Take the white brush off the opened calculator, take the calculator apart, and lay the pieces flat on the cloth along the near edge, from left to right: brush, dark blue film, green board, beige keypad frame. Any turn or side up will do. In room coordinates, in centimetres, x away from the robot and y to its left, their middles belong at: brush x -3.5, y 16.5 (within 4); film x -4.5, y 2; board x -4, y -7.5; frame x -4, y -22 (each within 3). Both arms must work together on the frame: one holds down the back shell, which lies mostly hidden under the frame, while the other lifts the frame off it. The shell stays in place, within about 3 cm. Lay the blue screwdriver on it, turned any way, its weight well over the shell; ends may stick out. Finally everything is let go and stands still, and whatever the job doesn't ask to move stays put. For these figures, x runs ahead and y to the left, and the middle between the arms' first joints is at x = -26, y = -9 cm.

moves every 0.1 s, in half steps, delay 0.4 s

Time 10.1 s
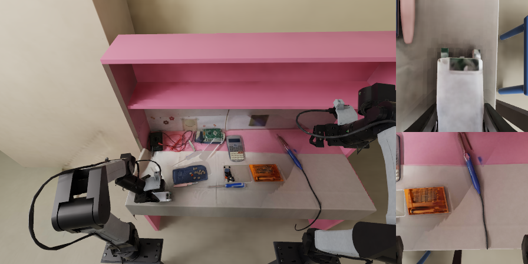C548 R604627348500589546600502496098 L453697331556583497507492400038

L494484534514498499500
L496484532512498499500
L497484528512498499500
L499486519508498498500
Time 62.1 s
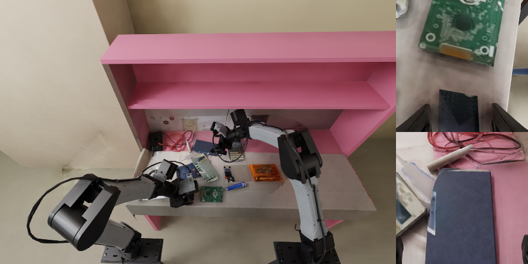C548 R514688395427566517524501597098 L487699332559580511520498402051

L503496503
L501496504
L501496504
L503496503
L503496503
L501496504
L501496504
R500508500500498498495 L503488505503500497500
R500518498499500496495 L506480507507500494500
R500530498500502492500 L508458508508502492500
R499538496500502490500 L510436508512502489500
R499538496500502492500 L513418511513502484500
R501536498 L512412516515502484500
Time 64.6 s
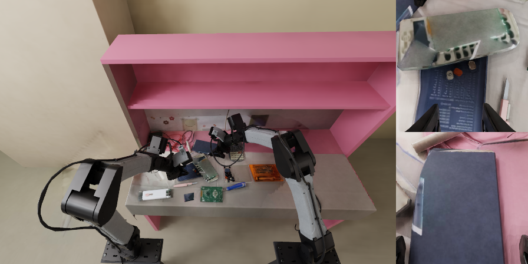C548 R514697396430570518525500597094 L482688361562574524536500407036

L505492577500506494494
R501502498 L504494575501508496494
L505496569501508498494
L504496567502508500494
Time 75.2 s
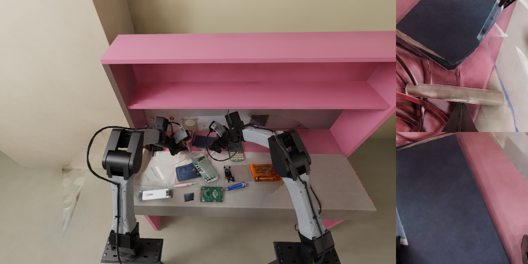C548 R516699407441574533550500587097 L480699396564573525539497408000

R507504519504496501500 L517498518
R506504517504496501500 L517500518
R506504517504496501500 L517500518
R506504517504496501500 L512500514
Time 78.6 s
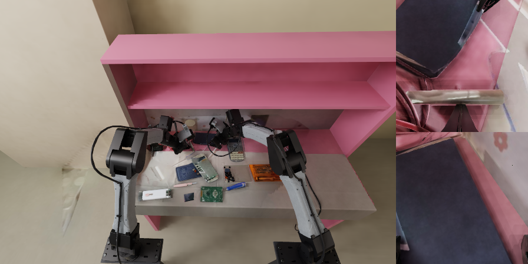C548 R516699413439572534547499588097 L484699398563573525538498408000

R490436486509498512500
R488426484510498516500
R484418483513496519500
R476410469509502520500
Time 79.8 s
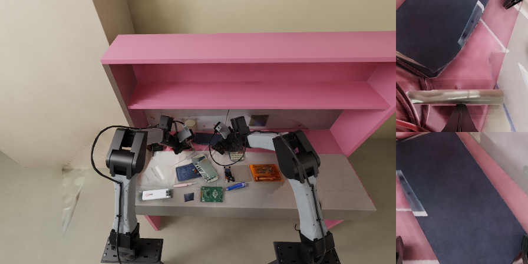C548 R520698405443568546559494581097 L484699398563573525538498408000

R439414418502506524500
R438416416504500524500
R438418416506496523500
R438422416506494523500
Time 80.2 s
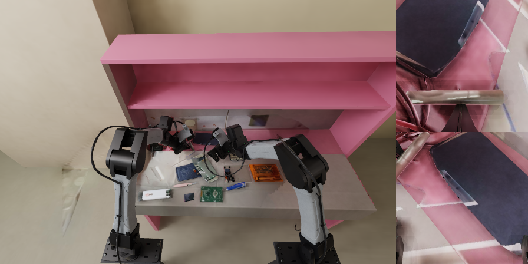C548 R516695393446567551568498573097 L484699398563573525538498408000

R438424416505494521500
R441428420499506523500
R442434426495518522500
R447440437489532523495
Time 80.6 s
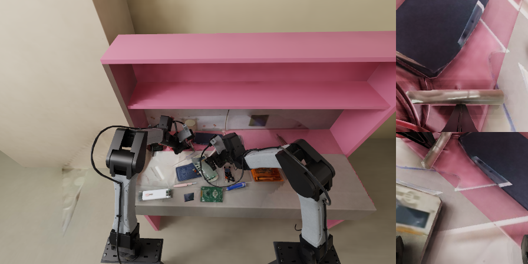C548 R512695382448567553571499571097 L484699398563573525538498408000

R455444445485542522495
R465442459489536521494
R464442470493528522495
R462440481498514523500
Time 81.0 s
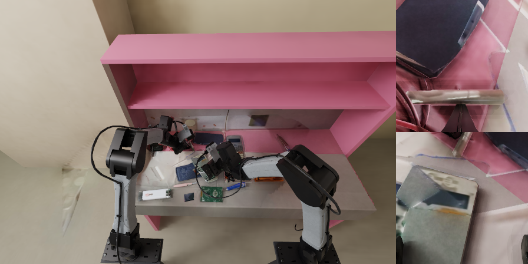C548 R508695372452568555575499566097 L484699398563573525538498408000

R461440485499506523500
R461440485501500522500
R459440485501498522500
R459440483503496522500
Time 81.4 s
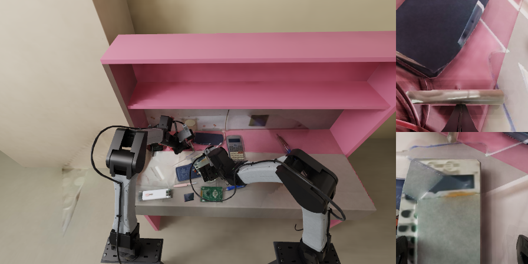C548 R508695367464572559586502551089 L484699398563573525538498408000

R457440484503494522500
R459440485503494520500
R469448491502494518500
R478466495501496512500
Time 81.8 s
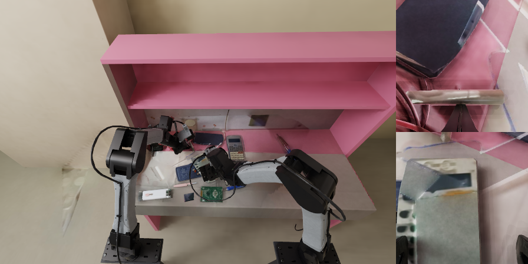C548 R508696367465572560588503547089 L484699398563573525538498408000

R485484498500496506500
R489494499
R496498499
hold
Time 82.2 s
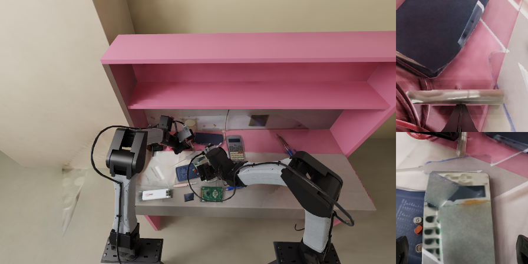C548 R505690365460569561587508548089 L484699398563573525538498408000

hold
hold
R500510502
R500518502
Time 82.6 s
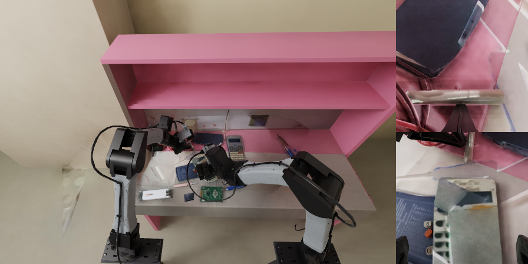C548 R503688365458568560586510549089 L484699398563573525538498408000

R499530504
R501544504
R504558499499500494500
R511570495496502491500
R515572492493500489500
R518572489493500489500
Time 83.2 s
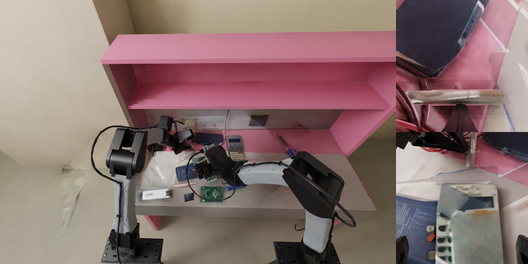C548 R502687366456566562586511549089 L484699398563573525538498408000

R518566489493502489500
R519560487493500487500
R521556486493502487500
R519554487493500489500
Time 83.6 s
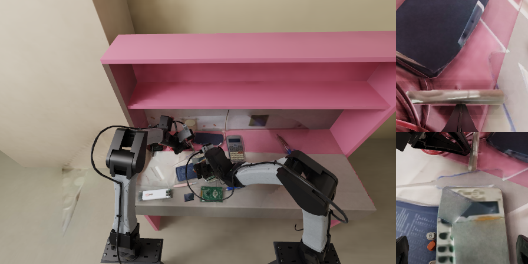C548 R500689367455564562586512550089 L484699398563573525538498408000

R519552487493500489500
R521554486493502489500
R518544489493502489500
R511524495499500494500
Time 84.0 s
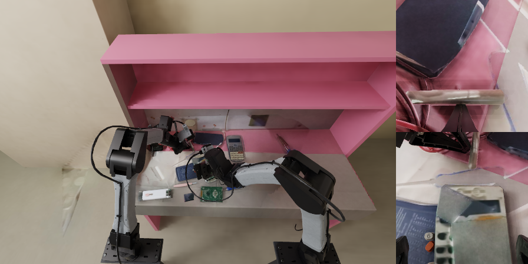C548 R500690368455564562586512550089 L484699398563573525538498408000

R504506501
R504502501
R502502501
hold
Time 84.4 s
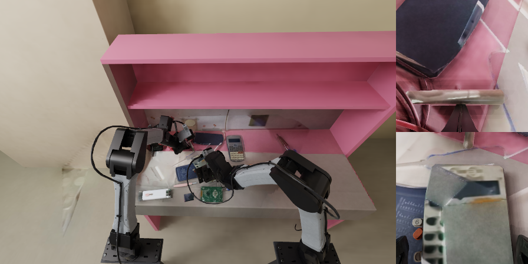C548 R502696366458568560586510549089 L484699398563573525538498408000

hold
hold
hold
R502502501
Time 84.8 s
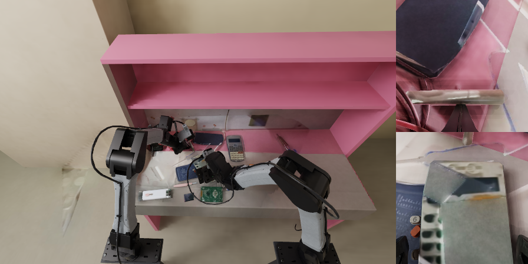C548 R503697366458568560586510549089 L484699398563573525538498408000

R502504501500500498500
R502504501
hold
R502500501500502500495
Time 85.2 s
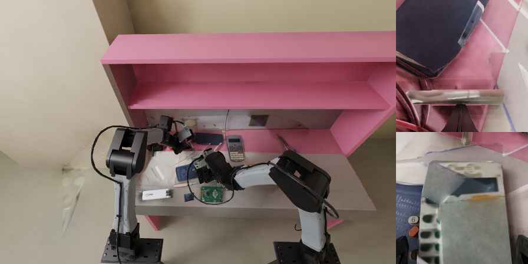C548 R503697366458568561586509549089 L484699398563573525538498408000

R502498501500502500495
R502500501500502500494
R500500502500500500494
R500500500500500500494
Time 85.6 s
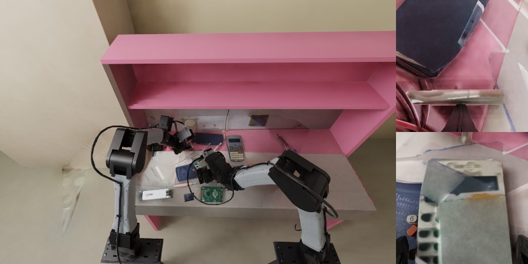C548 R503698366458568561586509550089 L484699398563573525538498408000

R500500500500500500494
R500500500500500500494
R500500502500500500494
R500498500500500500494
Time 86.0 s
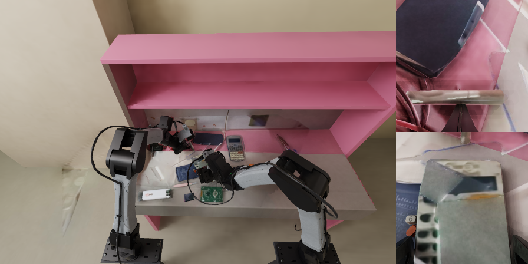C548 R503698366459568561587508549079 L484699398563573525538498408000

R500500500500500500494
R500500500500500500495
R500500500500500500495
R500500500500500500507
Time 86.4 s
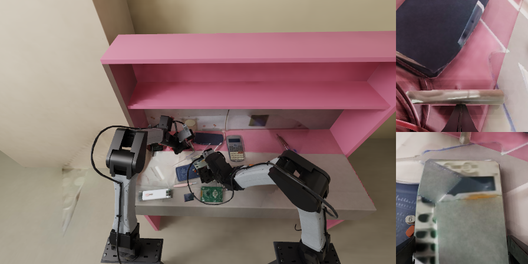C548 R503698366459568561587508549072 L484699398563573525538498408000

hold
hold
hold
R499490502
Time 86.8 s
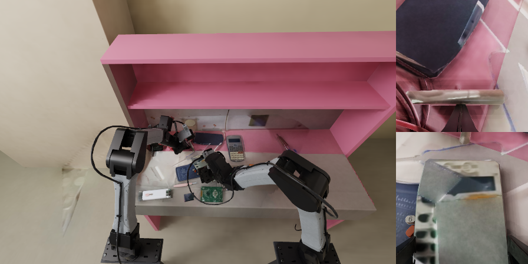C548 R503698366459568561587508549071 L484699398563573525538498408000

R497482503503500503500
R495466505505500505500
R493452506508500508500
R497444511508498508500
R499434519511496510500
R507440535512486507500
R518450555511478503500
R526458572510472500500
R522458579510464500500
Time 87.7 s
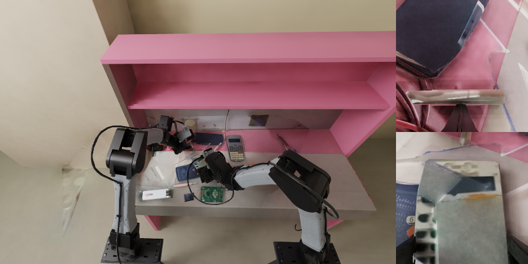C548 R503697366459568561587508549071 L484699398564573525538498408000

R510460580510458500500
R505474579510454498500
R499484570508456498500 L496498499
R494484567508458498500 L493498498
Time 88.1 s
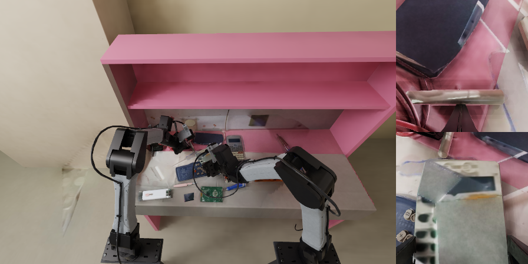C548 R510694374457567560584504555071 L484699398564573525538498408000

R488478567507462502500 L494484500504500499500
R486474569507464504500 L497470503507500496500
R486474569507466504500 L497454503509500496500
R487476571507468504500 L499440504513500495500
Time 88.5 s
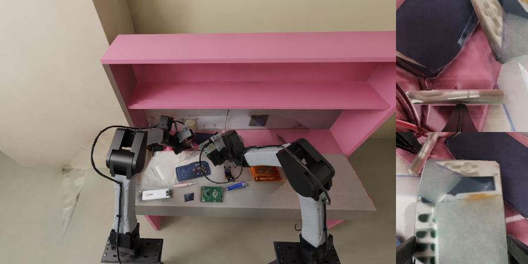C548 R514694387451569553574500567071 L484699398564573525538498408000

R485478565508470506500 L509438510515506494500
R484478562508472506500 L519434518517514496500
R486484545505478505500 L530440530520522497500
R486486534505484505500 L540444544524528498500
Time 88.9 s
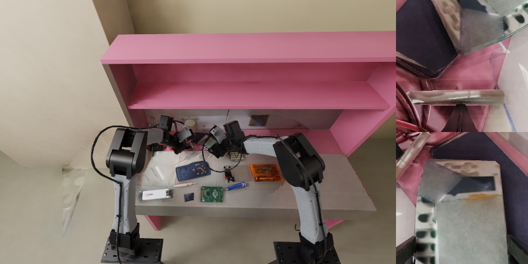C548 R515695397446571545564499577071 L484699398564573525538498408000

R487492524503488503500 L549468539520532499500
R488496519501492504500 L552490528515534501500
R490498519501494504500 L545490522515530501500
R493506514499496502500 L536482520516524498500
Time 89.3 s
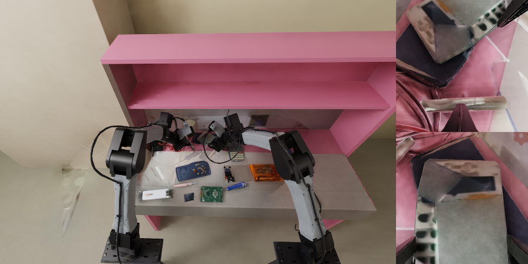C548 R514696405443572540556498583071 L486694402565572526534503406000

R495504512 L524474513514518497500
R498502507 L516472506509512496500
R499502504 L513476501507508496500
R499502504 L513478501505506497500
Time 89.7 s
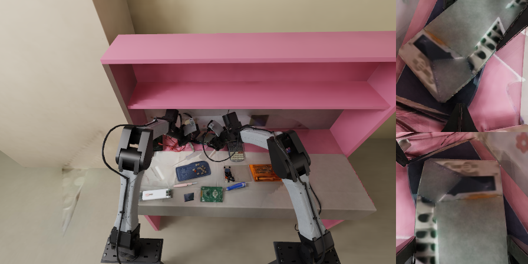C548 R513697408443572539553497584071 L492695407567572519521507402000

R499502504 L510478500505506497500
R499502504 L511478501505504495500
L510480500503504495500
L508482500
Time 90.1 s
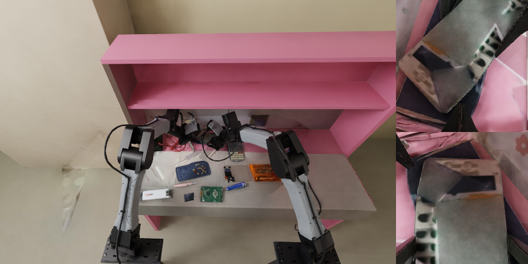C548 R513698408443573538553497585071 L493695408567572519517510402000

L505484503
L502490501
L500492500
L498494500
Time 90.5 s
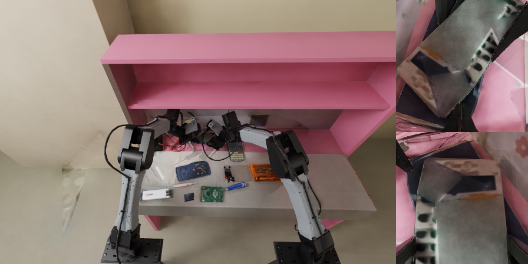C548 R512698409442572538553498585071 L493694408569571518515510402000

L498494500
L498494500
L500494500
L500494500
L500494502
L500494502
L500494502
L500494502
L500496502
R500502500500500498500 L500502502
R500504500 L500512500
R500506500499500494500 L500520500
R500506500499500494500 L500530498
R502508500 L499540494
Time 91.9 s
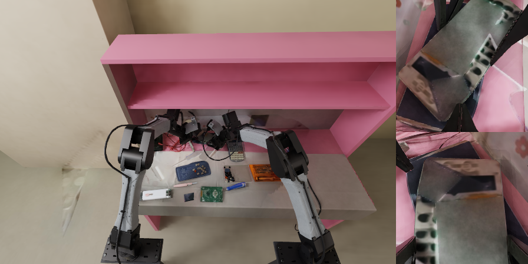C548 R512698409441572537552499585071 L494693408569570518515511402000

R502508500 L497548488
R502508500 L494558483492500502500
R502508500 L491564480490500502500
R502508500 L492560477488500503500
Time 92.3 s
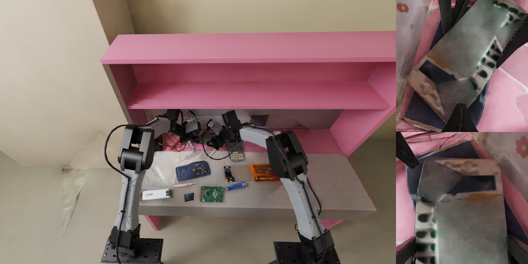C548 R512698409442573536552499585071 L494692409570569520515514402000

R502506500 L493556479488500503500
R500506498 L491552482490500502500
R500506498 L493552481490500502500
R500506498 L493552481488500503500
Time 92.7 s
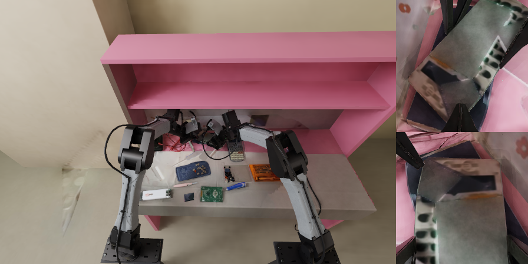C548 R512698409442573536552499586071 L495693410570568522515516402000

R500506498 L494550483488500503500
R500506498 L494544485490500502500
R502506500 L495538487492500502500
R502506500 L494522493
